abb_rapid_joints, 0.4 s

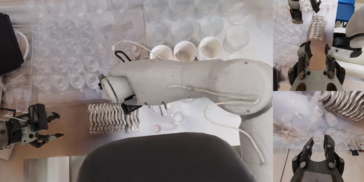R joints 19 -95 -41 -84 -120 -37 -14, 421 91 63, 30 21 -93, -45 89 6, 35. L joints 13 11 8 -122 48 -47 5, 255 249 166, 14 -75 -64, -98 -19 0, 44. Camera 187 12 954, 20 -1 -98, -6 -100 0
T_ROB_R: MoveAbsJ [19.0,-94.8,-40.9,-84.0,-120.4,-36.9,-14.4], vmax, fine, tool0;
T_ROB_R: g_MoveTo 34.8;
T_ROB_L: MoveAbsJ [12.6,10.8,8.5,-122.2,47.7,-47.0,4.6], vmax, fine, tool0;
T_ROB_L: g_MoveTo 43.6;

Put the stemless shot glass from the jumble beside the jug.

T_ROB_R: MoveAbsJ [21.4,-81.5,-32.7,-90.0,-108.3,-36.9,-16.9], vmax, fine, tool0;
T_ROB_R: g_MoveTo 22.3;
T_ROB_L: g_MoveTo 43.7;
